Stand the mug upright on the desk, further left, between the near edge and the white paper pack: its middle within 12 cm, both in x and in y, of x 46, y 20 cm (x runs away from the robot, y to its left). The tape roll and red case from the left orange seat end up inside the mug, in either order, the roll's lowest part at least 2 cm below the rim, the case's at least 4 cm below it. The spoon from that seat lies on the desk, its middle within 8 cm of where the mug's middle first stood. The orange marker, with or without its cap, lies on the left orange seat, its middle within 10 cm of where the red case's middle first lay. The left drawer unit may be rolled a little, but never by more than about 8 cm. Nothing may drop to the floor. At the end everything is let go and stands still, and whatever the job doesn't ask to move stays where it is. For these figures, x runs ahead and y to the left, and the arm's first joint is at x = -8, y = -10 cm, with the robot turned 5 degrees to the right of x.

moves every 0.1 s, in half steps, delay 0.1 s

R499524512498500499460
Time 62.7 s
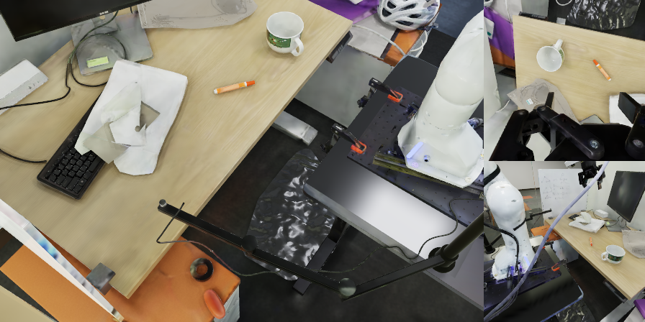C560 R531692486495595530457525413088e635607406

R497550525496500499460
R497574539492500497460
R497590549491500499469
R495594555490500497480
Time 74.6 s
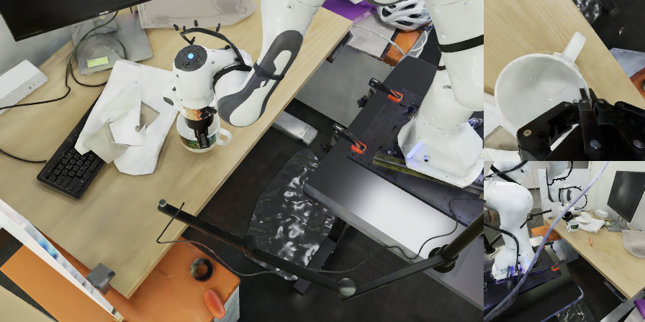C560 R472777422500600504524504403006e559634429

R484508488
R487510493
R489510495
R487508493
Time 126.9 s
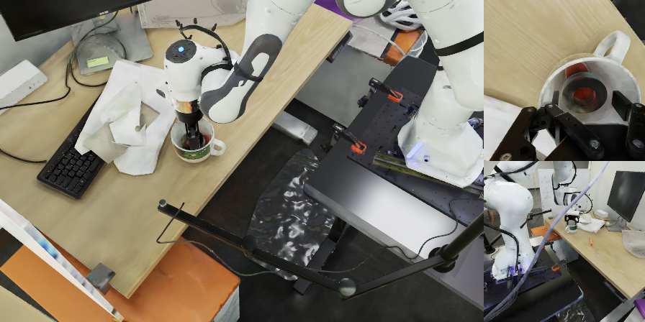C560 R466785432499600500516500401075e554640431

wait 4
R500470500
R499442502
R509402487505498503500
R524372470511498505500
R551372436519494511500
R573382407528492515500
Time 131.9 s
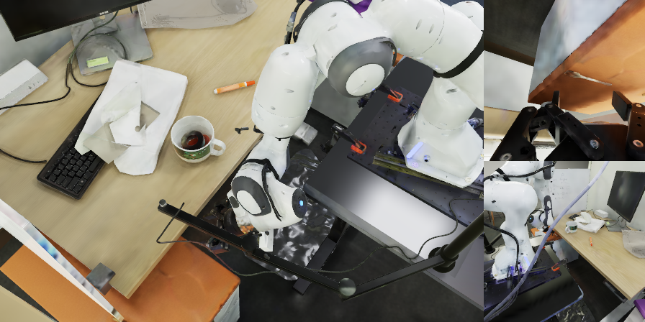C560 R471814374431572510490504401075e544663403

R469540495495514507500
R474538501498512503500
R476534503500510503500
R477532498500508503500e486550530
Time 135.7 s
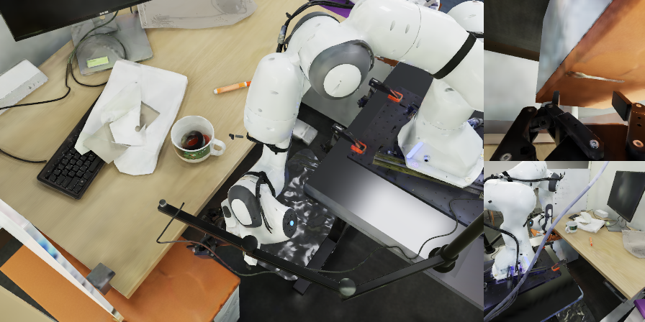C560 R463821375427566518477501403075e540675410

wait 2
R497504500500502503460
R493508500499504504460
R490510500500504507460
R486514500499506509460e495532514
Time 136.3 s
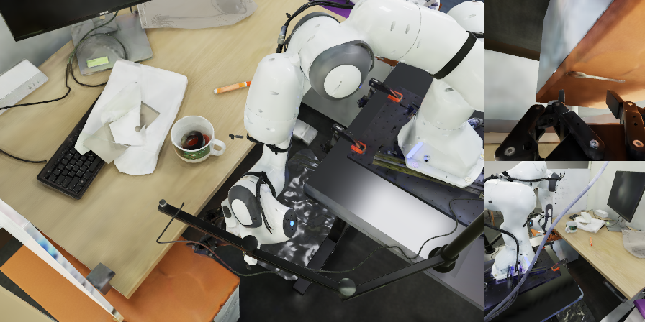C560 R463821375427566518477501403056e540676410

R484518498497508510460e494540518
R483522496496508512460
R483528493495508511469
R479528492495506511479
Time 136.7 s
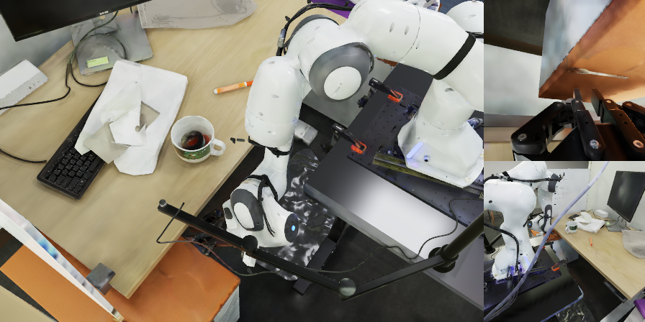C560 R462821376425562522474502403011e540677409

R474528491495506511488e494562530
R471528489493506513500e492564531
R471530489493506513500
R470532494495506511500
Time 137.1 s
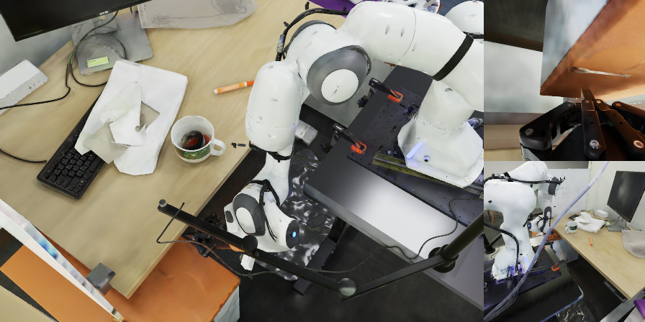C560 R461822375422558523472501404000e540681409

R467532494495506511500
R467530491496506512500
R467528491496506512500
R468528490496506512500e501568513
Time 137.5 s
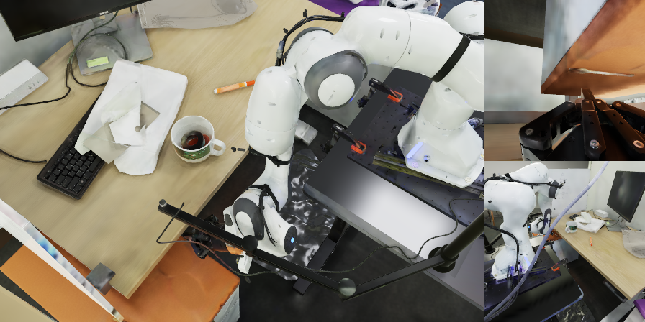C560 R458824375421555526469501405000e540685410

R474526489496506509500e500560514
R473526490496506509500
R470526494499506509500
R471524496499506509500
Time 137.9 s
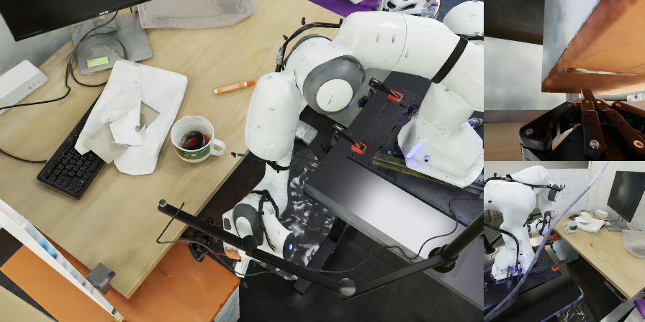C560 R457825374420553527467500405000e540688409

R471524496500506507500
R469524495500506507500
R472522495501506506500
R472522497501506506500
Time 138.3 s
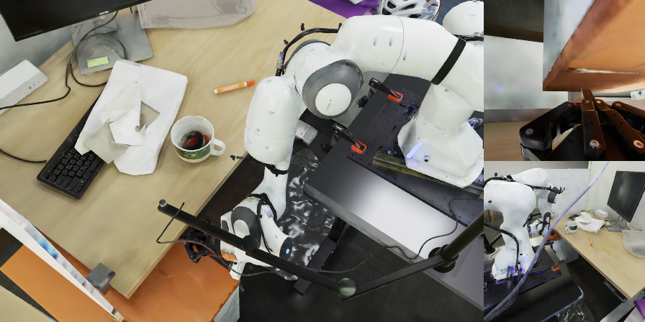C560 R454826374419551529465499406000e540691409

R473522500502508504500
R474522501500508503500
R475524504502510501500
R475524507502512501500
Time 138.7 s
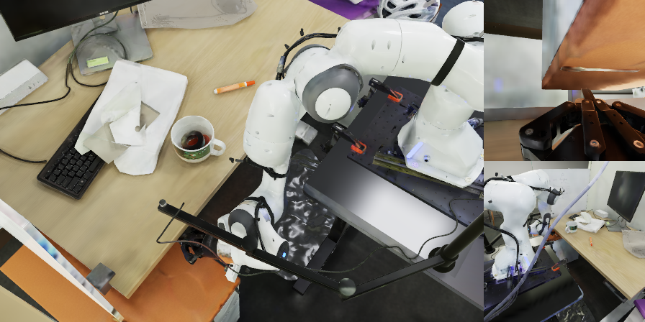C560 R451826374419549531464498407000e540694408

R477524508503512500500
R477526508501512498500
R477528511501512498500
R476528513501512498500
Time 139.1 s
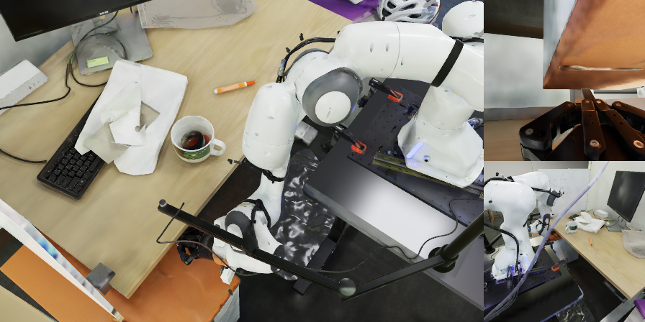C560 R449826374419549534461498408000e540696407

R477530515501512496500e508542489
R477530515501512496500e509540487
R476530513501510496500
R475530511501506496500
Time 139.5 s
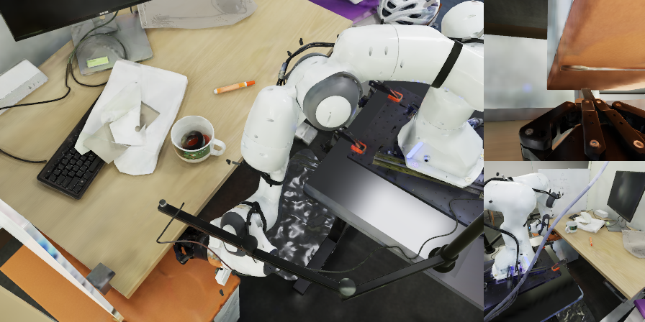C560 R447827375421549537457499410000e541698406

R475534514499506494500
R474536519499506494500
R476538520499506494500
R476538520499506494500e512544487
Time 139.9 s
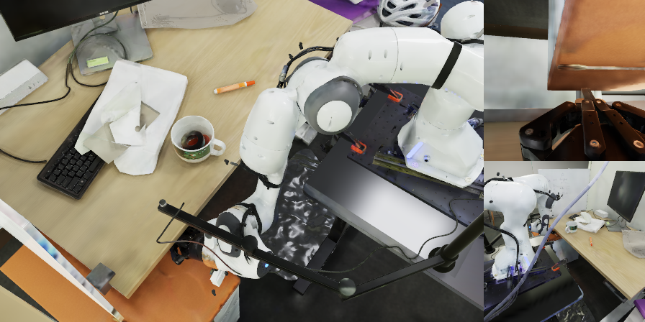C560 R444827375422550539455499411000e541700405

R477540518499506494500e512542484
R476536517499504494500
R475534514
R478536517
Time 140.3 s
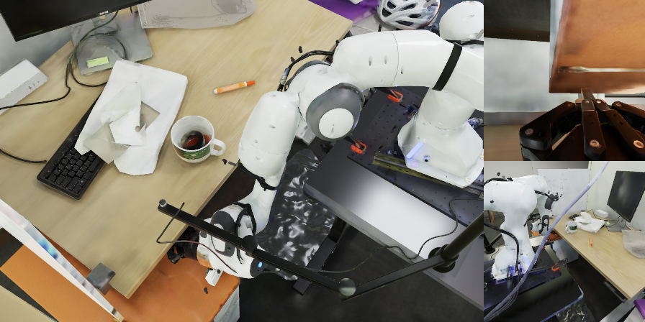C560 R442829376424552540453499412000e542702403

R479540522
R479542522499504494500
R483540520499504494500e514546488
R487538518501504496500e513542485
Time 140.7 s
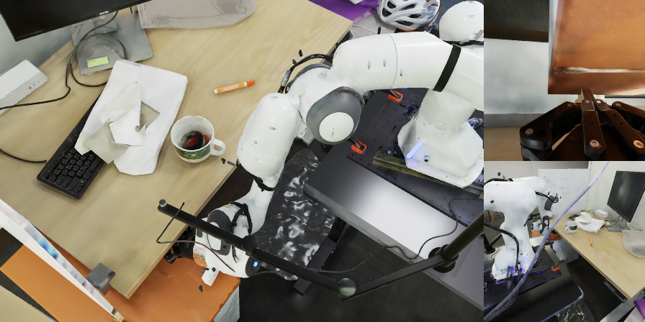C560 R440830377425552540453499412000e543704403

R490534515
R493534510
R496536512
R498538516
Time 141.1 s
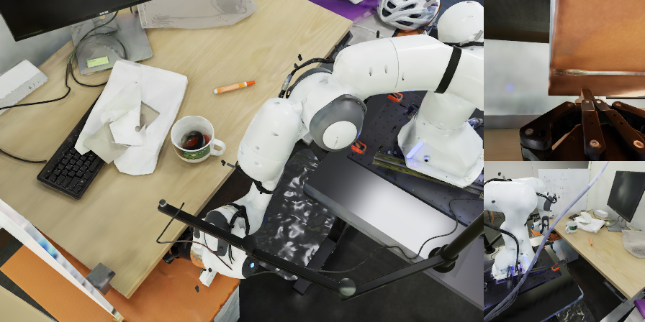C560 R439831377425552541452500412000e544706400

R497538518
R497538518
R497536518e513536489
R497536518e514534488
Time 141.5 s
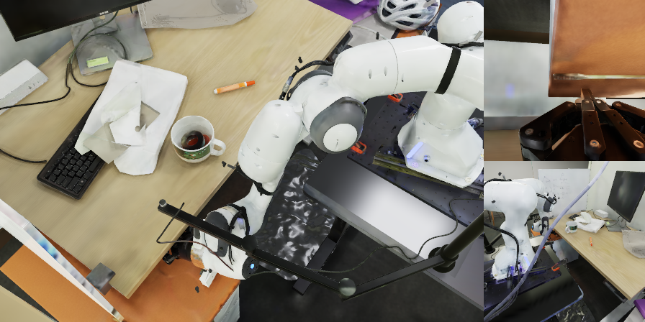C560 R439833377425553541452500412000e544707400

R497534515
R497532510
R499534512
R500538514
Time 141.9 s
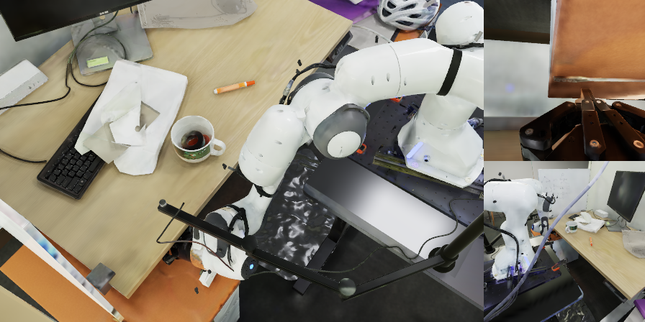C560 R438834377425552541452501412000e545708398

R500540517
R500538517
R500534517
R500532517
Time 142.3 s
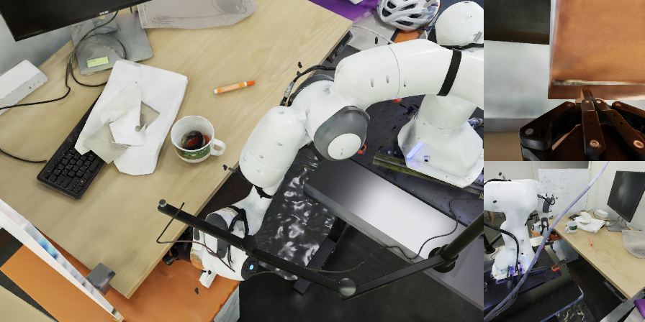C560 R438835377425552541452500412000e545710398

R500530514
R500526514
R497518510
R502518511
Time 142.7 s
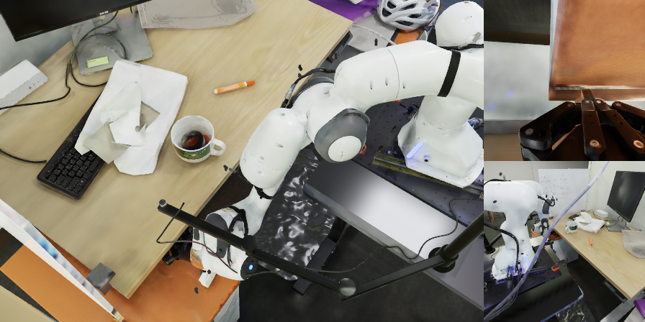C560 R437836378425552541452500412000e546712398

R500500500500500500500
R500500500
hold
hold
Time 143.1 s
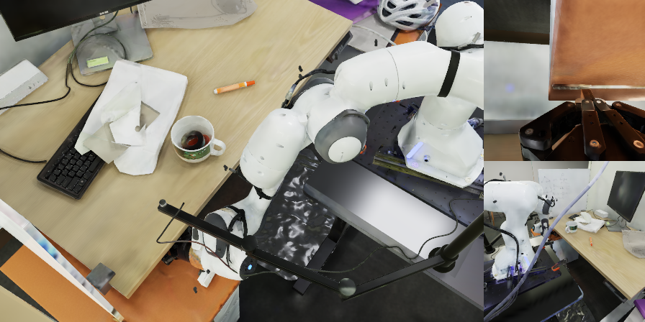C560 R437836378425552541452500412000e546712398

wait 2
R511500498
R521500495
R530500492500498497500
R540500489
R549500486500496497500
R556500486498494496500
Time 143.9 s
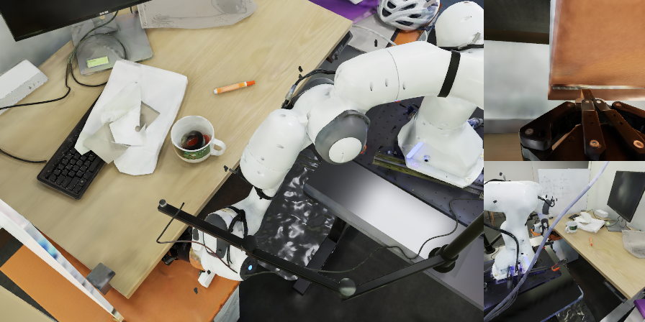C560 R438836378425552541452500412000e546712397

R561500487498492496500
R563500488498492496500e488442489
R564500486497492498500e488442489
R562500485497490498500
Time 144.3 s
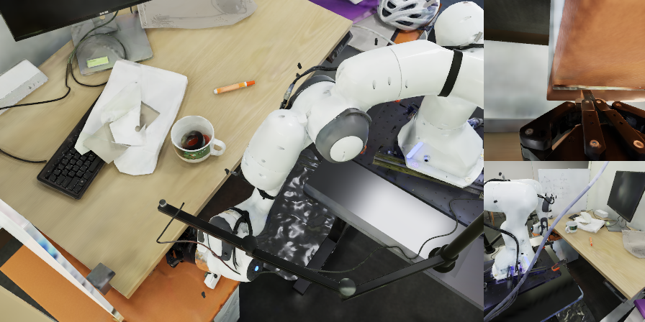C560 R442836376424552539455501411000e545708396

R562500485497490498500
R562500485497490498500
R562500485497492498500
R563500484495492497500
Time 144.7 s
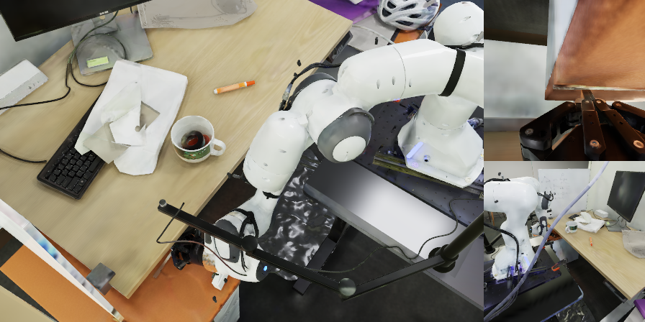C560 R445836374423552537457501410000e545705394

R563500484495492497500
R564500482497492498500
R564500482497492498500
R564500482497494498500e490464510
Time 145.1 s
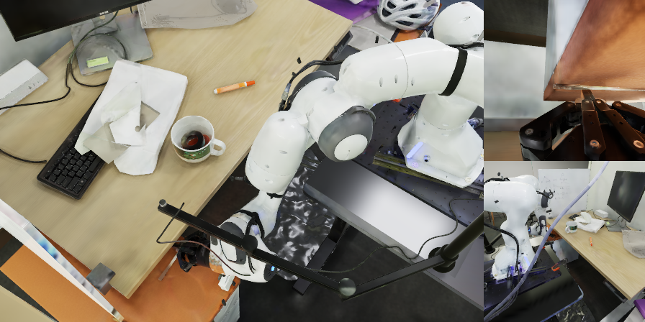C560 R449836372422552535459502409000e545702393

R560492484497494498500e488460516
R556486486494496498500
R550470489490488493500
R543454491488478489500
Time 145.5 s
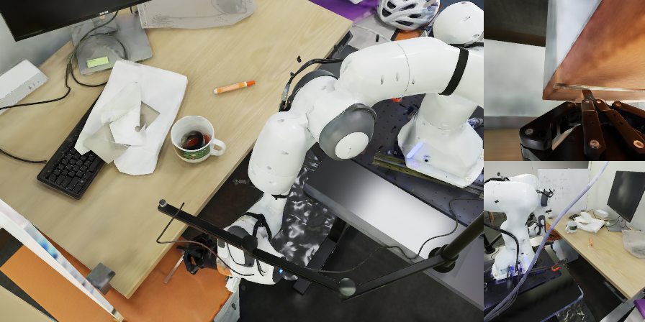C560 R454836370422552534462503408000e544699394

R538446495487468483500
R531438498488460479500e472392588
R523440502490460480500e474404592
R520446502493462483500
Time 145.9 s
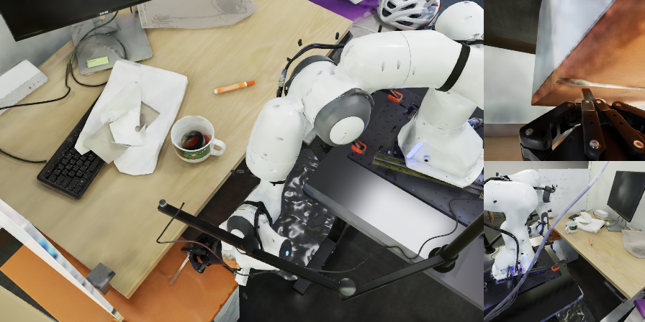C560 R457835369422559521475501403000e542693398

R520454500497474488500
R519460491497482493500
R517462480498488499500
R513464478497490500500
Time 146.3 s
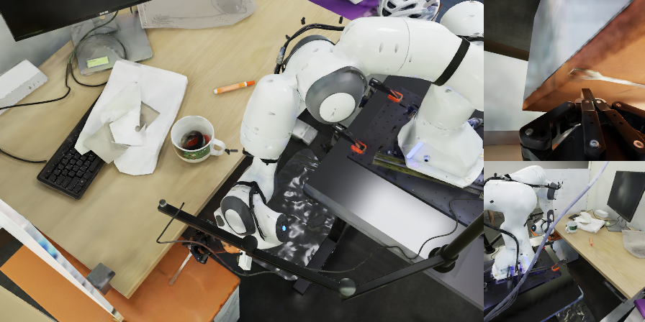C560 R458833371425565512486501401000e540688406

R511464481498492503500
R508464486498494503500
R509466491
R513478499
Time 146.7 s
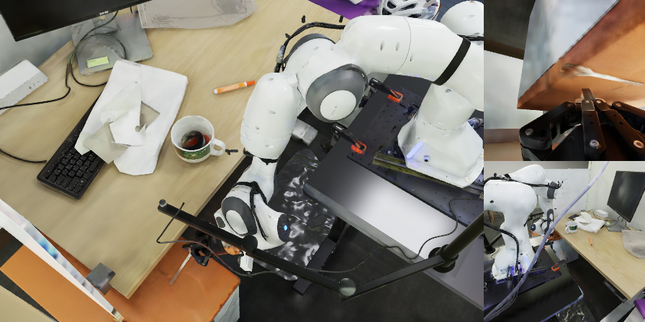C560 R458830368424565509489500401000e540686407

R515490503
R514502505
R510508503
R503508500
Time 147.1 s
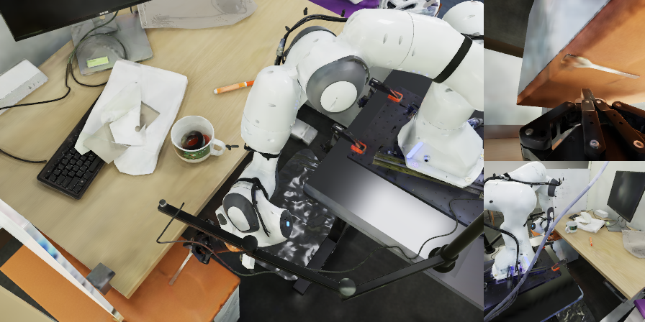C560 R459828369424565508489500401000e540683408

R498506499
R495504497
R495504497
R495504497
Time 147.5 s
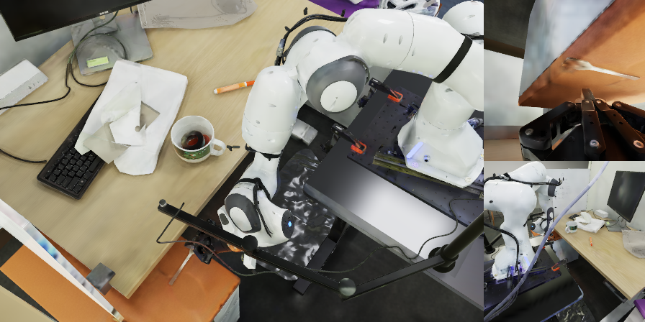C560 R460828369424565509489500401000e540683408

R495504497
R494504498
R494504498
R495504497
R497506498
R500506497
R500506497
R500506497
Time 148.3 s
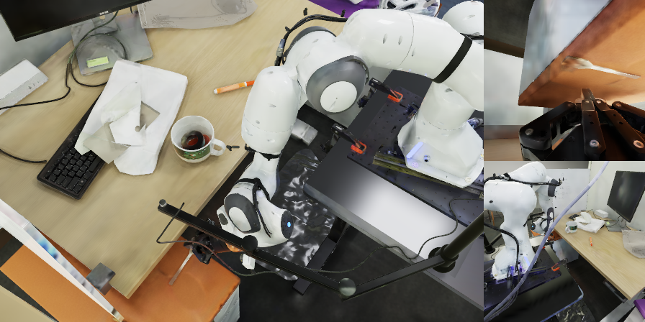C560 R459828369424564509488500401000e540684408

R500504497
hold
hold
hold
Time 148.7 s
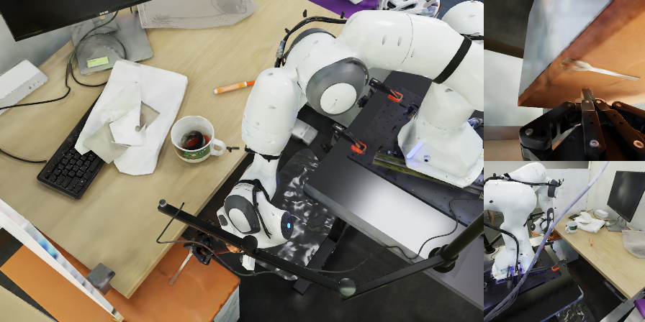C560 R459829369424564509488500401000e540684407

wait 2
R502500501501496498500
R502502501501494496500
R502506504501492496500
R501508506502490494500
R497512510502490494500e496510527
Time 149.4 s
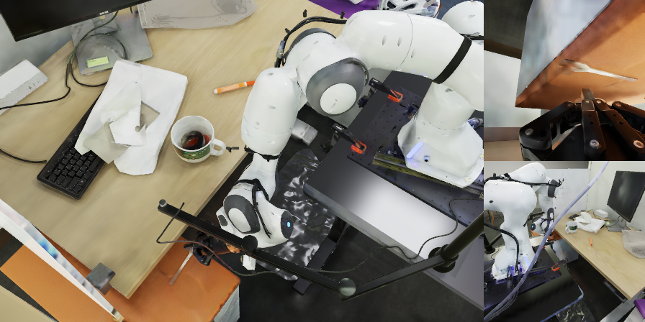C560 R460829368424565507491499400000e540684408

R496514512502490494500e496516529
R496514512502494494500
R496516512501496496500
R494518508501496496500
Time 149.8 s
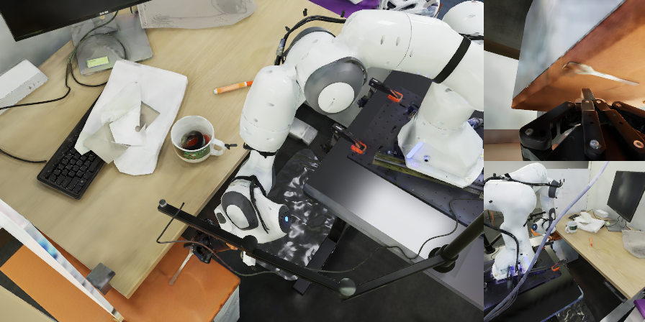C560 R459830370425566504495501400000e540685409

R494518505501496496500
R493518507499496494500
R491518509498496496500
R490516510500496497500
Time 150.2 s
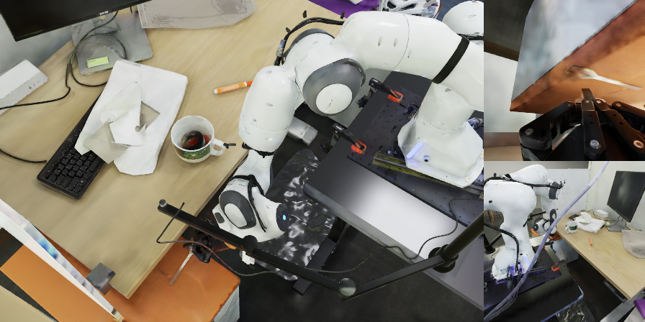C560 R459832370426567503496501400000e539687410

R489518512500496497500
R489518512
R490516510
R494514508
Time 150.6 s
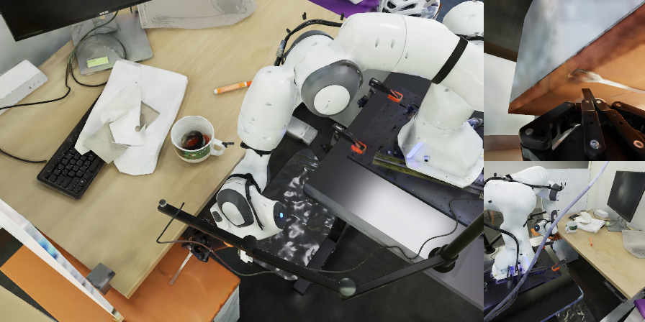C560 R457835371426567502498500400000e539690411

R495514507
R498512506
R499512504
R499512504
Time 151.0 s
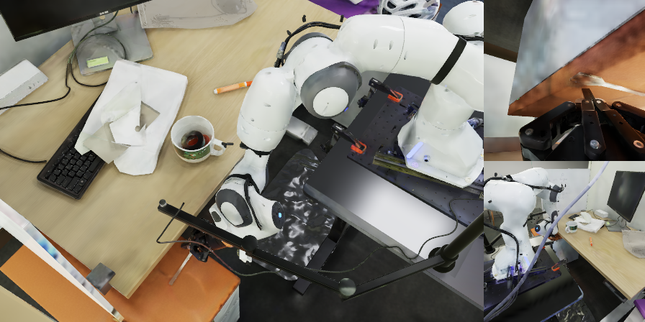C560 R457836372426567502498500400000e539691411

R499512504
R499512504
R500500500500500500500
hold
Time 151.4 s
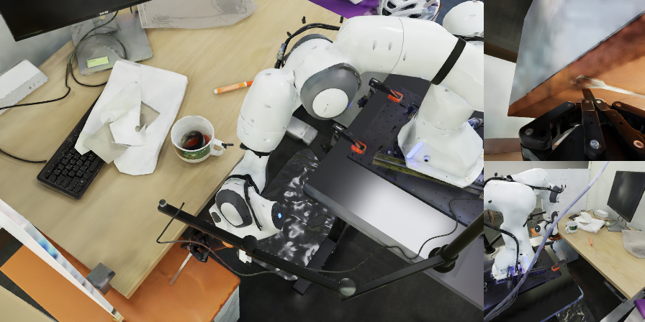C560 R456837372426567502498500400000e540692411

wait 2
R507500497
R513500492
R517500490501498498500
R523500489
R527500490
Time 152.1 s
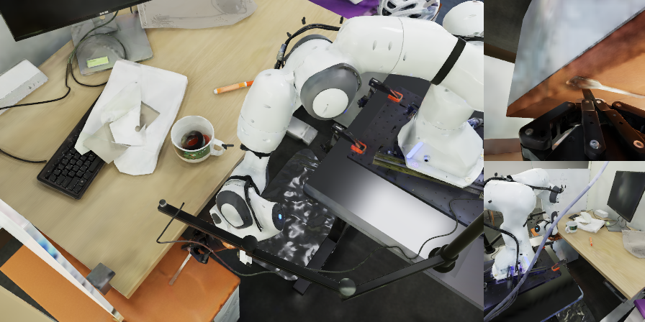C560 R457837370426567501498500400000e540692411

R531500488501496498500
R534500487
R538500488501494498500
R541500487501494496500
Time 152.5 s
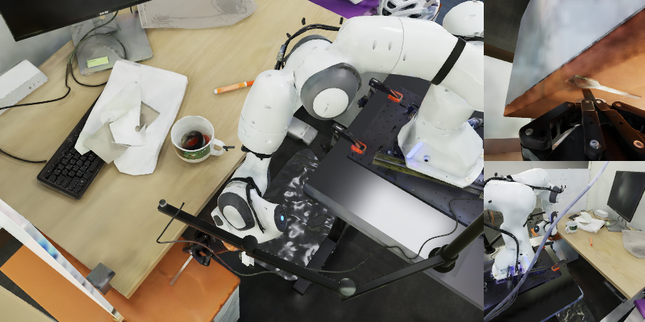C560 R458837368426567500499500400000e540692411

R544500487501494496500
R545500485501494496500
R545500485501494496500
R546500484501492496500
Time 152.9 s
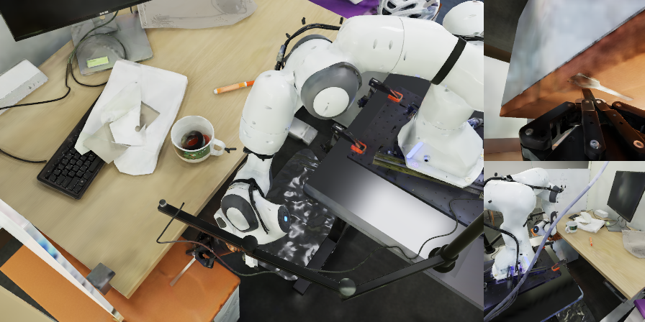C560 R461837366426567498502500400000e540691411

R546500484501492496500
R546500484501494496500
R548500485501494496500e499484504
R546500484501494496500e499484504
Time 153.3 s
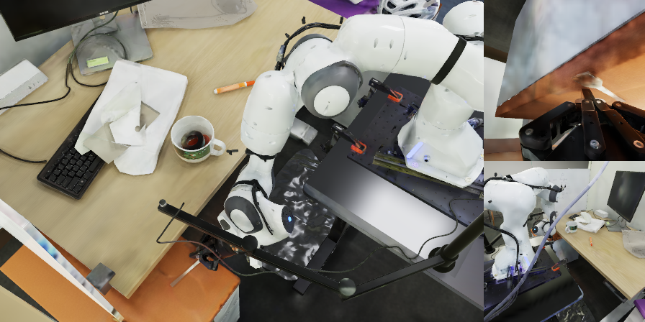C560 R463837364427568496505500400000e540691410

R546500484500494497500
R546500486502494497500
R545500488502494497500
R545500488502494497500
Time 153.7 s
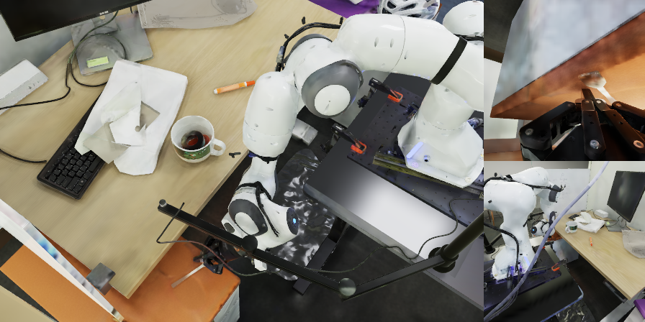C560 R467837361427568494508500400000e540690410

R545500488502494497500
R544500487502494497500
R545500485
R545500485
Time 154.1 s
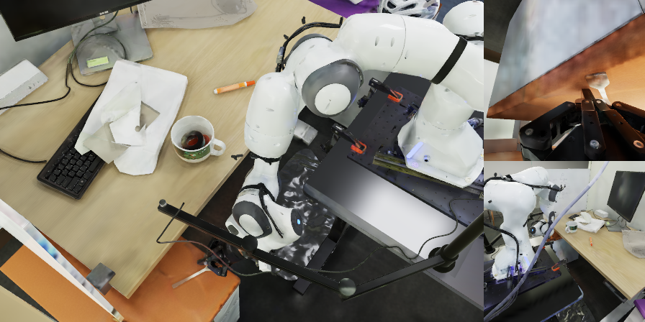C560 R470837359427568493509500400000e540690410

R545500485
R545500485
R545500485
R538484488
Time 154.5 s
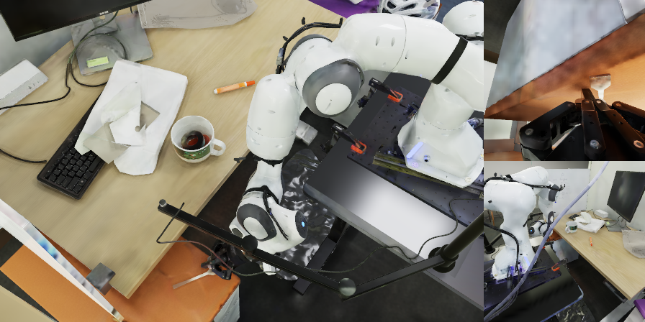C560 R472837356427568492510500401000e540689409

R530468492501498498500
R516464494
R498458499
R487458501502498501500
